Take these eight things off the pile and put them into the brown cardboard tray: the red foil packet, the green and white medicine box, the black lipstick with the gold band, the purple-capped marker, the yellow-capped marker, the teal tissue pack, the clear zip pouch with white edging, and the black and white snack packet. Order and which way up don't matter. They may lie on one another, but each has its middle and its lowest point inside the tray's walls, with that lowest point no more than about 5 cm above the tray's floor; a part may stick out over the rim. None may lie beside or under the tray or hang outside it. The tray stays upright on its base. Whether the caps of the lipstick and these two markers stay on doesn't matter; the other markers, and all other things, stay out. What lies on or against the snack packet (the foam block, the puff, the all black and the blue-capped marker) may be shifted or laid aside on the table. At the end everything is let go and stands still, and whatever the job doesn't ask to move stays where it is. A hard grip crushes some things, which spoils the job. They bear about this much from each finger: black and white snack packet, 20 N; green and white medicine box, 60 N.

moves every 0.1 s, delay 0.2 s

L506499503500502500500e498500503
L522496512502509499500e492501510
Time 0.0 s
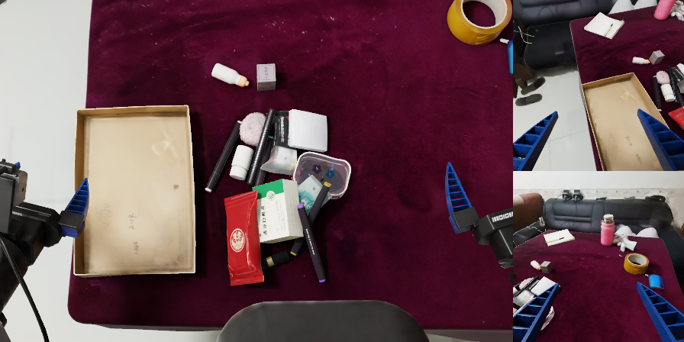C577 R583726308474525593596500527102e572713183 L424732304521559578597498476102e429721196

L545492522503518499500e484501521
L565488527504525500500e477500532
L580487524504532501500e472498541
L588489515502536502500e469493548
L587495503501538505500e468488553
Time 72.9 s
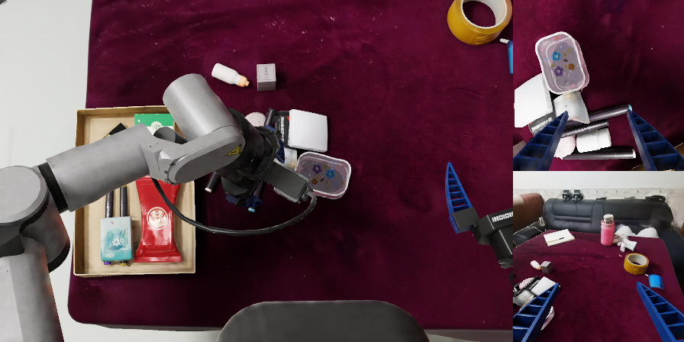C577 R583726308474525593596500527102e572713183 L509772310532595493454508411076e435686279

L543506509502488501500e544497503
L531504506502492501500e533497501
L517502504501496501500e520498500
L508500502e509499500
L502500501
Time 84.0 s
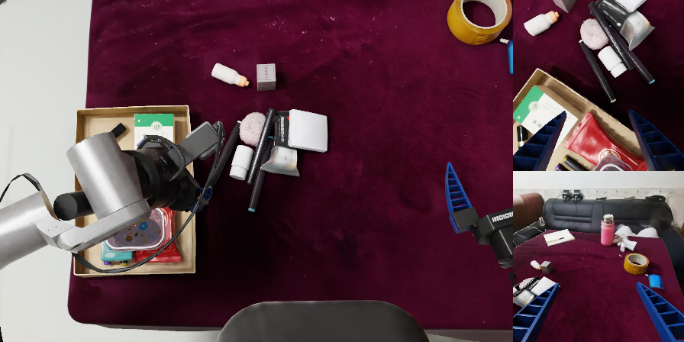C577 R583726308474525593596500527102e572713183 L475765313526592529567504426080e404690257

L547514517499475496500e554531513
L546511512499476496500e555526510
L545508506499478497500e553521506
L540505502499480497500e550516503
L537502499499482497500e544511501
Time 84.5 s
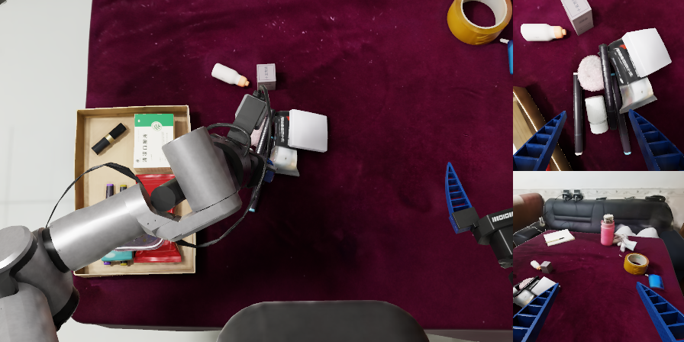C577 R583726308474525593596500527102e572713183 L497773322516591537593499463080e429706263

L529501497500485498500e537507500
L522500497500489499500e527504499
L513500497500494499500e516502499
L506500499e507501499
hold
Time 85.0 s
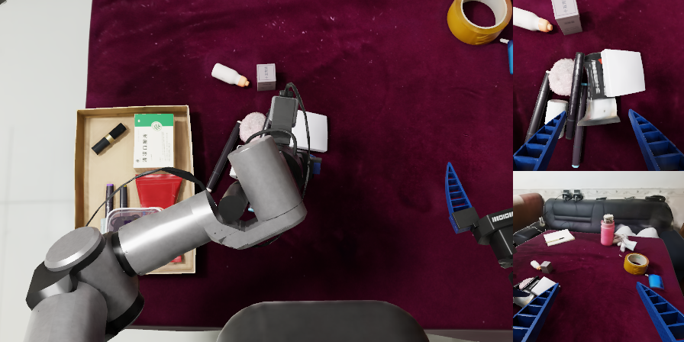C577 R583726308474525593596500527102e572713183 L512773321509591540599495489080e448711263

hold
L500502499
L500502499
hold
hold
hold
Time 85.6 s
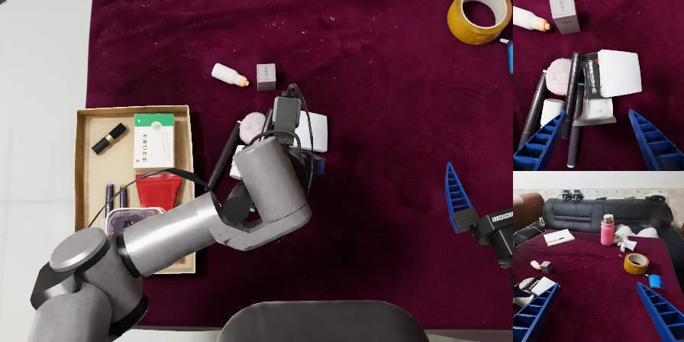C577 R583726308474525593596500527102e572713183 L512773321509591540599495490080e449711263

L500504501500500500476
L500507502500501500476
L500508503500501500486
L501507502
L501506501499501501500
L501506501
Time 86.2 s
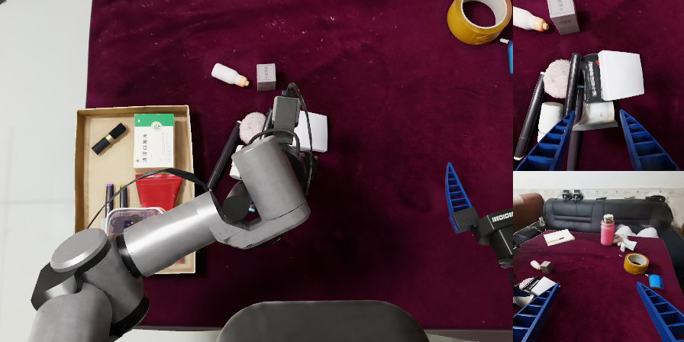C577 R583726308474525593596500527102e572713183 L512776322510591540599494489057e449711263

L501504503500502500500
L502504502
L500504502
L500504502
L501504502
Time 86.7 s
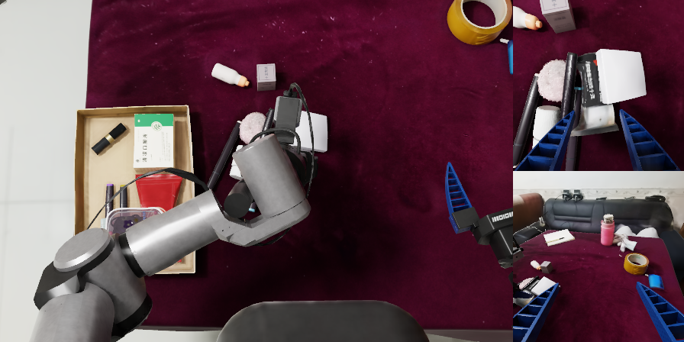C577 R583726308474525593596500527102e572713183 L513778323510591539599495488057e450711263

L501504502
L501503503501501500500
L501503502
L501504502
L501504502500502500500
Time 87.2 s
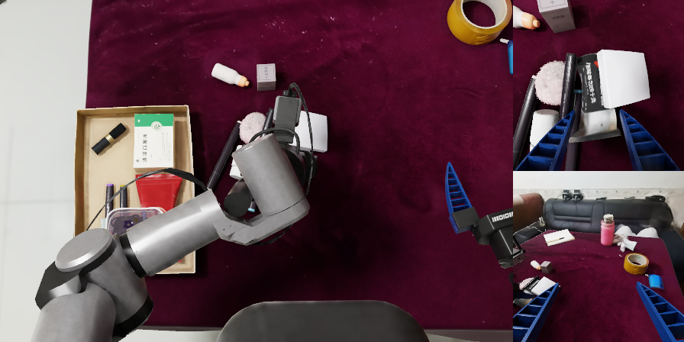C577 R583726308474525593596500527102e572713183 L513780324510591540599495487057e451711263

L501504501
hold
hold
hold
hold
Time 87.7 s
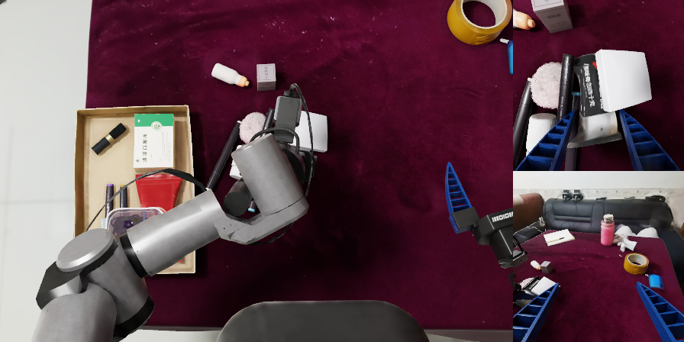C577 R583726308474525593596500527102e572713183 L513782324511591540599494486057e451711263

L500499501500500500495
L500499501500500500495
L500499500500500500490
L500500500500500500490
L500500500500500500490
L500500500500500500490
L500500500500500500490
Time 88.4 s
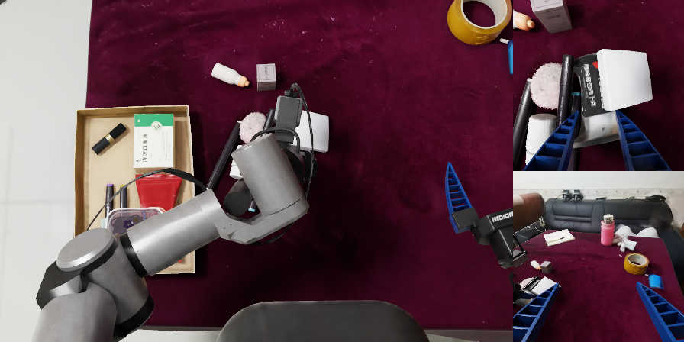C577 R583726308474525593596500527102e572713183 L513782324511591540599494485045e451711263

L500500500500500500492
L500500500500500500493
L500500500500500500495
L500500500500500500495
L503498495500500500505
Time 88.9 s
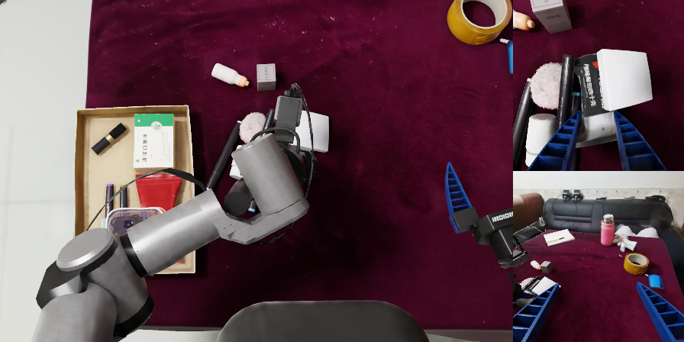C577 R583726308474525593596500527102e572713183 L513782324511591540599494485040e451711263

L506496491
L508496488
L508496486
L506492482499502499500
L505488479499503498500
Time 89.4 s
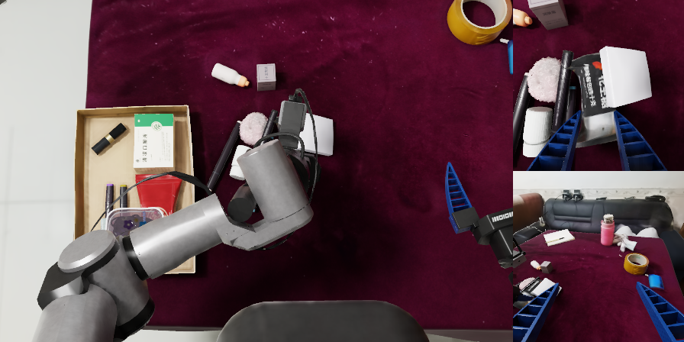C577 R583726308474525593596500527102e572713183 L515780321511591540599495485040e451712262

L501485479498504498500
L499484477498505498500
L494478483497508496500
L489475488494511493500
L471468499496507493500
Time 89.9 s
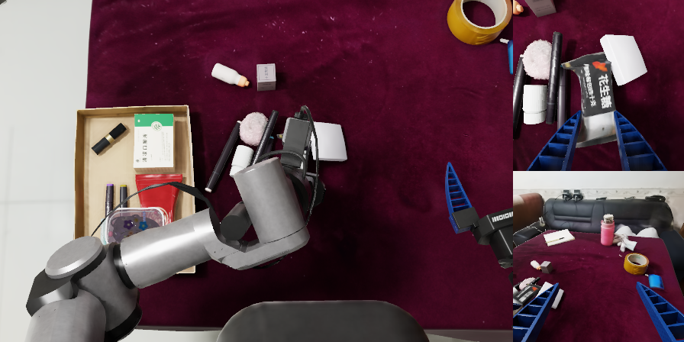C577 R583726308474525593596500527102e572713183 L517773310517592536597491477040e445713260

L458465503498503494500
L451465505498502495500
L450465506498502495500e444467501
L454469506498501496500e447462501
L457471507500501497500
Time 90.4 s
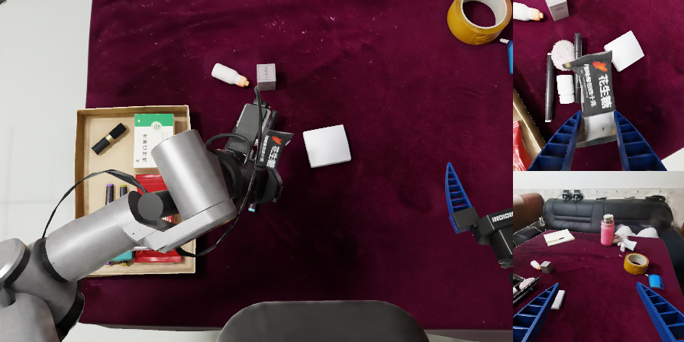C577 R583726308474525593596500527102e572713183 L500757309531592525592478468040e426707260

L478483504
L491494503e492492499
Le498496502
hold
hold
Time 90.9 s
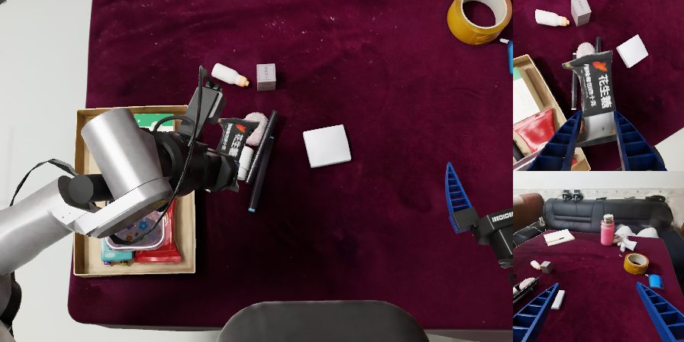C577 R583726308474525593596500527102e572713183 L487748311535591524591474467040e410696260

hold
L495503502499499500500e497500497
L480513506499496498500e489501487
L458524511499492496500e478502471
L435534511500489496500e471500459
L419537509502487498500e469496453
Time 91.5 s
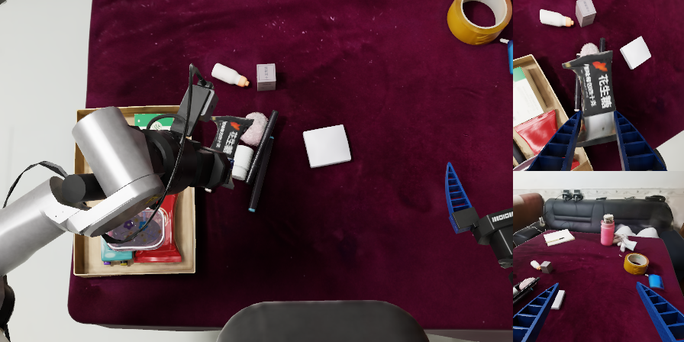C577 R583726308474525593596500527102e572713183 L483751313537590525591472469040e407696256

L409537504503486501500e471491452
L410530500504488503500e476487457
L422522496504490504500e482487466
L448513496502493503500e489490479
L478506497500497502500e496496492
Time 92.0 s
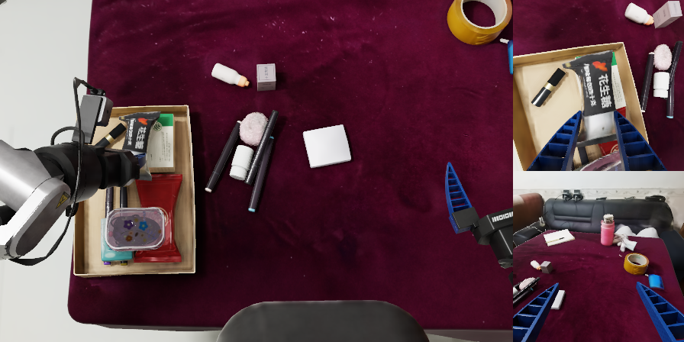C577 R583726308474525593596500527102e572713183 L444766319532587537595472485040e393693237

L494501500
hold
hold
hold
L500503500
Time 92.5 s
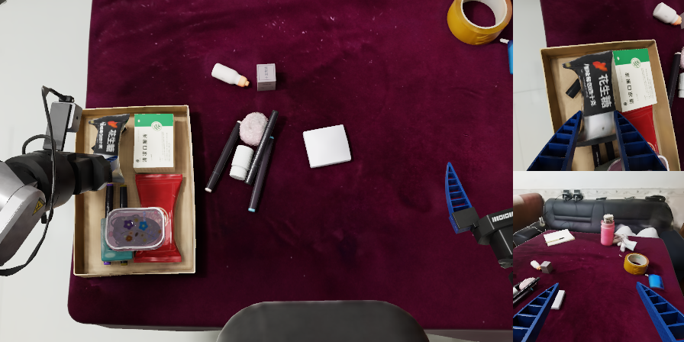C577 R583726308474525593596500527102e572713183 L435769318528588539596474489040e391691233

L500506499
L500508499
L500508499
L500508499
L501507499
L501506499
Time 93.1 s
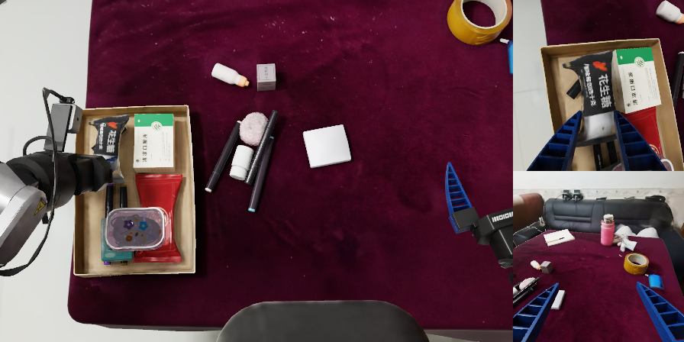C577 R583726308474525593596500527102e572713183 L434771319528588540596475489040e391692233

L501506499
L501507499
L501507499
L500506499
L500506499
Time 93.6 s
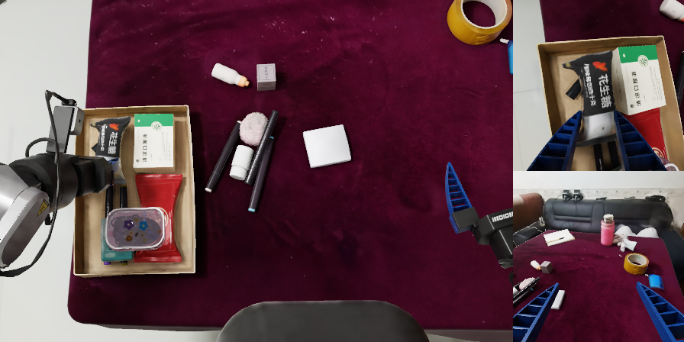C577 R583726308474525593596500527102e572713183 L435773318528588540596475489040e392693233

L501506499
L501507499
L501507499
L501505499
L500503499
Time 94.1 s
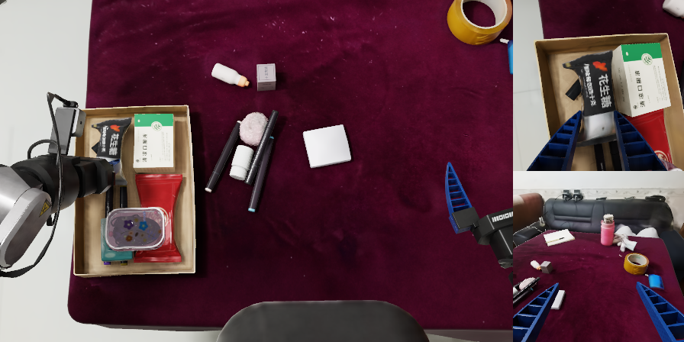C577 R583726308474525593596500527102e572713183 L435776319528587540596474489040e393694233

L500502499
L500502499
L500502499
L500502499
hold
hold
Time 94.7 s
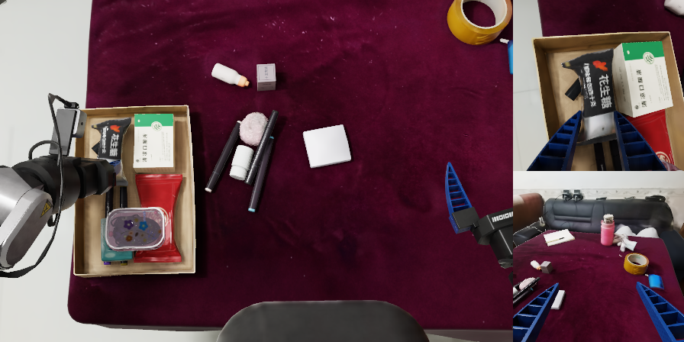C577 R583726308474525593596500527102e572713183 L435776318528587540596474489040e393695233

hold
L500500500500500500521
L500499500500500500521
L500485500500500500513
L500472500
L494459496
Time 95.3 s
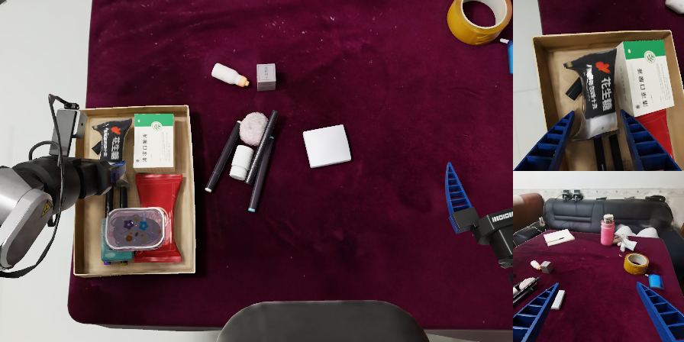C577 R583726308474525593596500527102e572713183 L435776318528588539596474489059e392694232

L490455488
L483458478
L480463471
L478466468
L478465468
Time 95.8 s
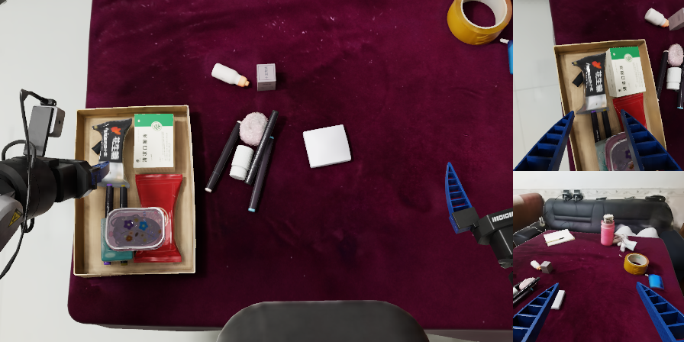C577 R583726308474525593596500527102e572713183 L431757312528587539596474489060e385680227

L480470471
L482475474
L490487484
L496496494
L501500498
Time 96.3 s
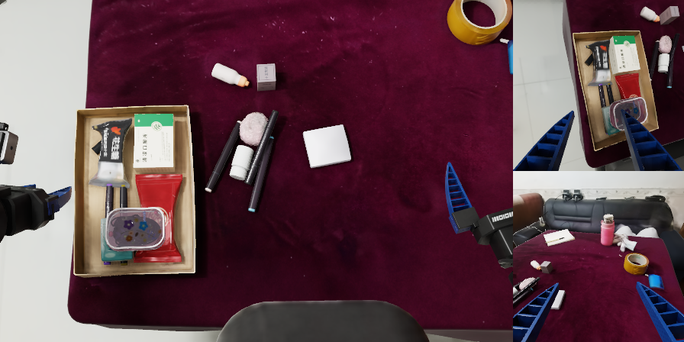C577 R583726308474525593596500527102e572713183 L421742299528587540596474489060e381657215

hold
hold
hold
hold
hold
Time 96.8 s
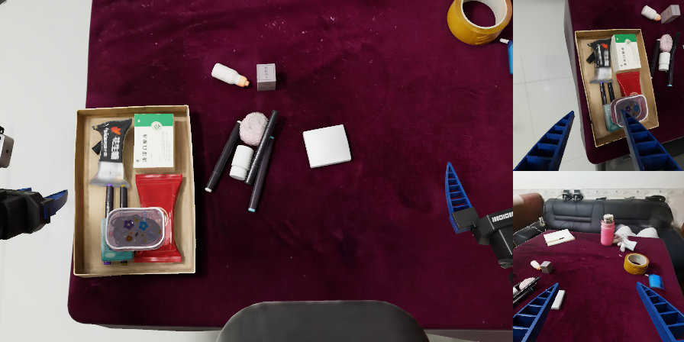C577 R583726308474525593596500527102e572713183 L420742298528588539596475489060e381656213

hold
hold
hold
hold
hold
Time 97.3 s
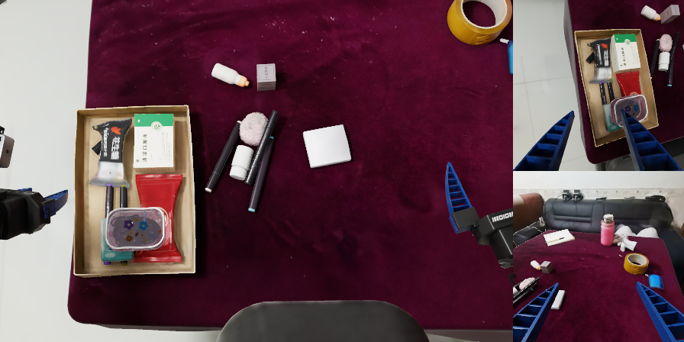C577 R583726308474525593596500527102e572713183 L420742298528588539596475489060e381656213

hold
hold
hold
hold
hold
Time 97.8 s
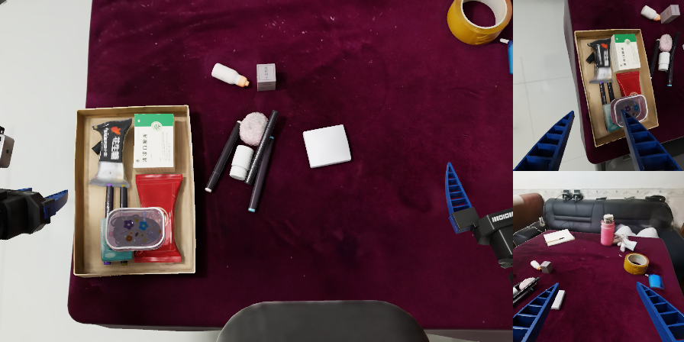C577 R583726308474525593596500527102e572713183 L420742298528588539596474489060e381656213

done
